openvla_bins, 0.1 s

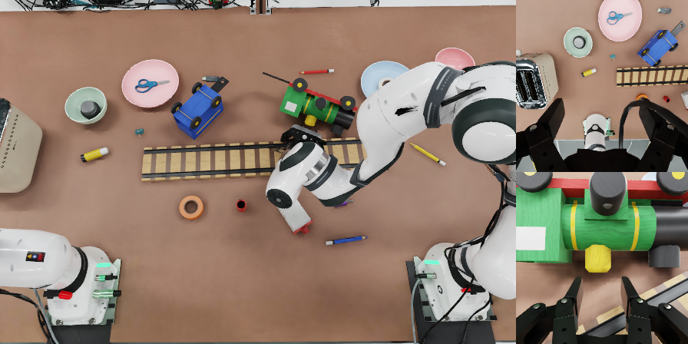R 161 -129 1113, 31 -56 77, 92 37 -11, 45. L -467 -382 683, 1 36 93, 100 -1 -1, 87. Camera 1035, -1 -36 -93

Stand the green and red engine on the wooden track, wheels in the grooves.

128 128 128 128 128 129 130 128 128 128 128 128 128 254
